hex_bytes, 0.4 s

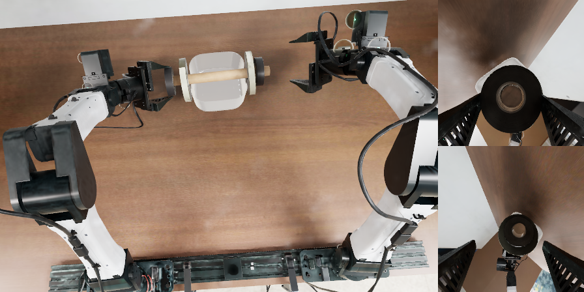R 183 664 445, -69 59 41, 9 64 -77, 92. L -147 707 413, 72 51 48, -7 -63 77, 76. Camera 791, -1 95 31, 100 1 0

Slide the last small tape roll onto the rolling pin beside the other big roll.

8008008008008008000007FE7FF80680680B7FEA0C
